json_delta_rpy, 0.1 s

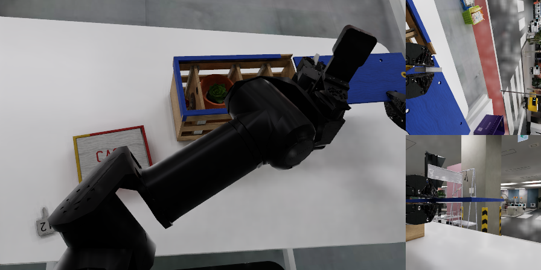R 532 -382 134, 88 48 0, 1 -2 -100, 6. L 572 -167 198, 78 -42 -46, -47 -88 0, 8. Camera 151 209 735, 43 -20 -88, -10 -98 17

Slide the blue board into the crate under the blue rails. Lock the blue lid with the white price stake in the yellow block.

{"right": {"position": {"x": -0.3, "y": 2.9, "z": -0.3}, "grip": 0.00}, "left": {"grip": 0.00}}
